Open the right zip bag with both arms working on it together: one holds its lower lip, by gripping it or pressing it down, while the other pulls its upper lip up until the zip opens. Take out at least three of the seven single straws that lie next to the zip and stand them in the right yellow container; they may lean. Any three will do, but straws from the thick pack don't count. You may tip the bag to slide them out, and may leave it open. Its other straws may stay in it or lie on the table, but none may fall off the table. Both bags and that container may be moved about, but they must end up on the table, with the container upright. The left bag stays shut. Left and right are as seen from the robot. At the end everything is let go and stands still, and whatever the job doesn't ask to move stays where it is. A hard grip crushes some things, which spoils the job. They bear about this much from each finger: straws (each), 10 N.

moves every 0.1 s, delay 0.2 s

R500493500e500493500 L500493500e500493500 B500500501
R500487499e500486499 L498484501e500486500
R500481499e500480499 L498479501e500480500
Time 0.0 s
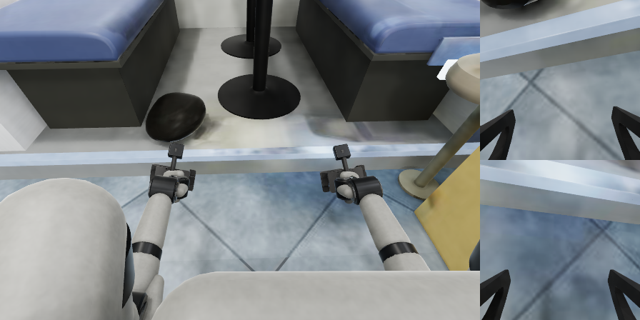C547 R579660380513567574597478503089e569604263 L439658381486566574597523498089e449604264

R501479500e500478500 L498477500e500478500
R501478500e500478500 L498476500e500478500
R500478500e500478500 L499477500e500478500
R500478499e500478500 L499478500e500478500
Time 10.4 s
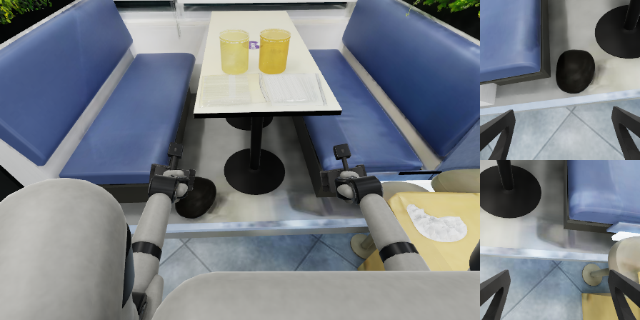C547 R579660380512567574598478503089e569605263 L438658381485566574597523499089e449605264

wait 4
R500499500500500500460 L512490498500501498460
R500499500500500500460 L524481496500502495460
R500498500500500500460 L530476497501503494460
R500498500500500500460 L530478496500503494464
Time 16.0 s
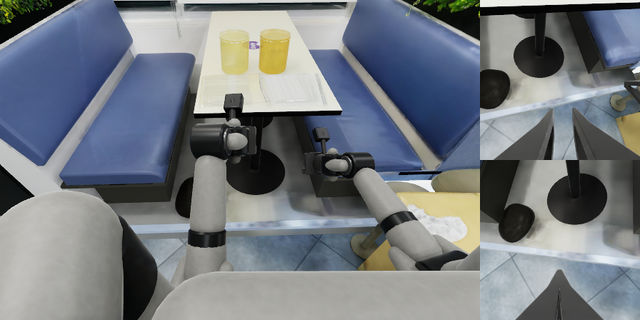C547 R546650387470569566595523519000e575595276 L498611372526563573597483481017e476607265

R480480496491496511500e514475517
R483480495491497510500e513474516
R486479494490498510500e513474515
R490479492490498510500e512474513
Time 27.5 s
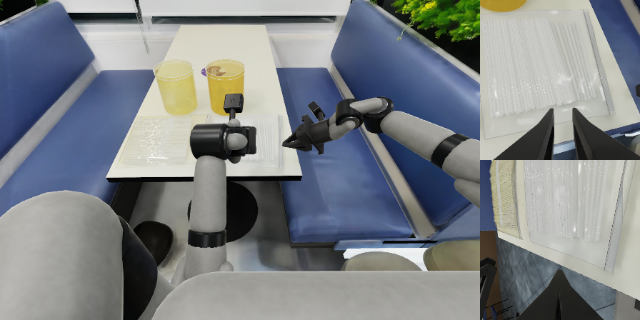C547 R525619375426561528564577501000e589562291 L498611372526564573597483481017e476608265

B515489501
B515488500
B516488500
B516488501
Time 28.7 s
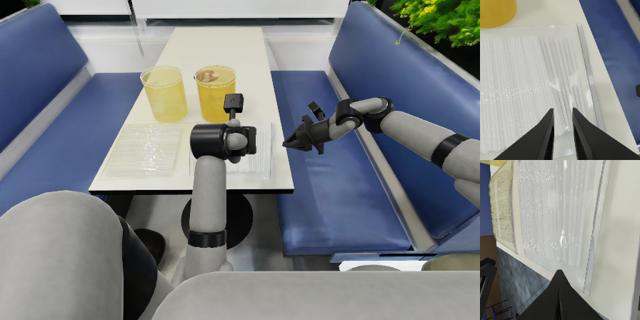C547 R525619375426561528564577501000e589562291 L498611372526564573597483481017e476608265

B515489501
B516489500
B516489500
B516489501
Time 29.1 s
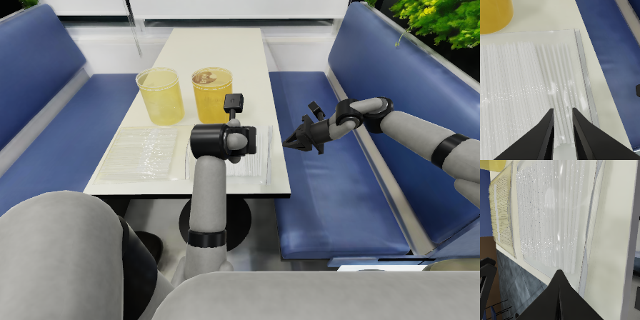C547 R525619375426561528564577501000e589562291 L498611372526564573597483481017e476608265

B516488501
B516488501
B516488501
B516489500
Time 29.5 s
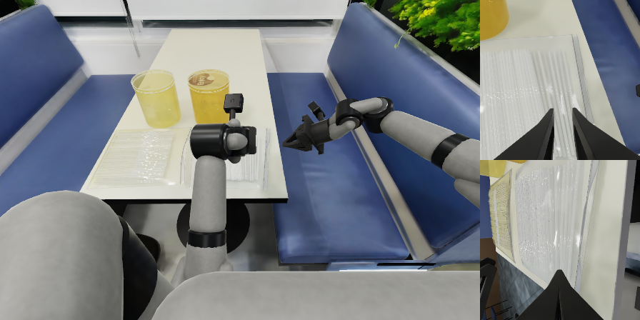C547 R525619375426561528564577501000e589562291 L498611372526564573597483481017e476608265

B515489500
B515489500
B515489501
B516488501
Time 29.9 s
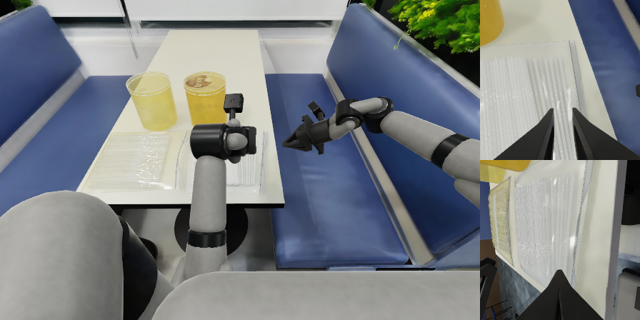C547 R525619375426561528564577501000e589562291 L498611372526564573597483481017e476608265

B516488501
B516488500
B512491500
B508495500
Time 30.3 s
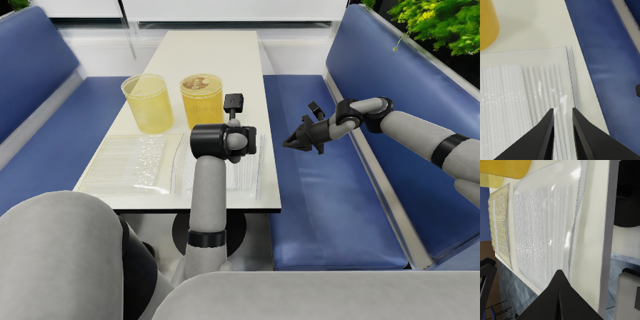C547 R525619375426561528564577501000e589562290 L498611372526564573597483481017e475608264

hold
hold
hold
hold
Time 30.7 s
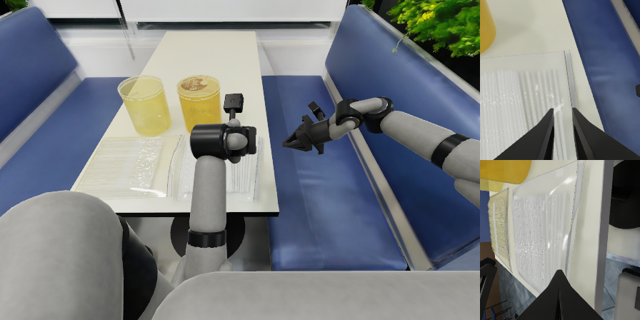C547 R525619375426561528564577501000e588562291 L498611372526564573597483481017e476607265

R493509502 L507512500497500501500
R486520504 L514526500495499501500
R487515503 L512522500495500501500
R486513501499499502500e488499508 L510521499496499501500
R488514503e487497509 L510520500496499502500
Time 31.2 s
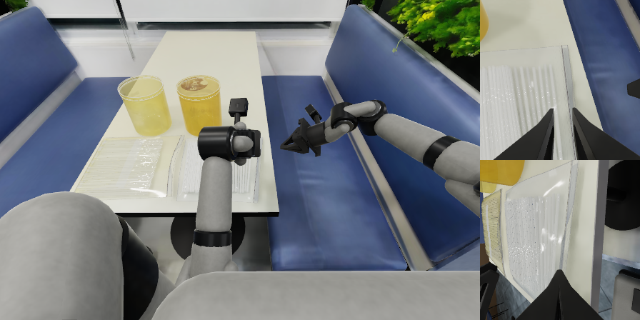C547 R522624376427562528565576500000e586564293 L502618372526567569597482481017e478607265

R489513505 L512523499495499502500
R489503504 L506514498497499501500e512498497
R494499502e496498503 L503503500e506499498
R496502502 L506506500499500500500
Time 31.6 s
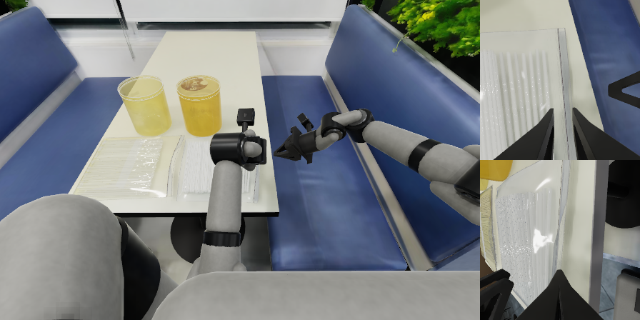C547 R519630376427562527565576500000e582565295 L504625372522571567598485484017e481607265

R497502502e495498503 L504505500e500499500
R495502503 L505508499
R495500502e495499503 L504503500e501498500
R495501503 L505506499498500500500
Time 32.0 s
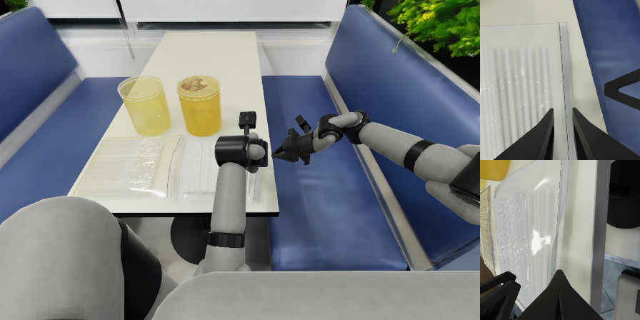C547 R518632376427563527565576500000e580565295 L505626372521571567598485485017e482607264

R496500502e496499502 L504505499e501498501
R496501502 L504506499
R496499501e496499502 L503504499e499499500
R496500502500499500500 L502505499499500501500
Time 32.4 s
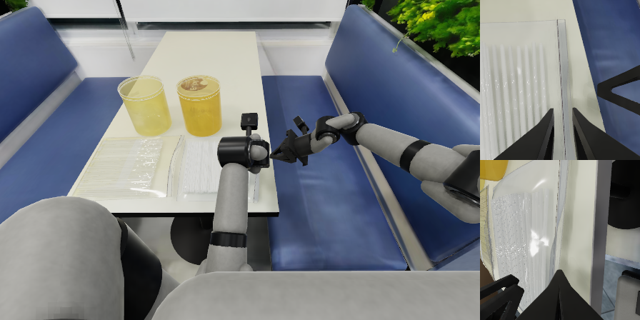C547 R517633377427562527565576500000e579565296 L506628372521572566598485485017e483607264

R497499502e496499502 L502503499e500498501
R495499501 L504505499498501500500
R496498501e498500501 L503503500e500498501
R495501500 L504504500
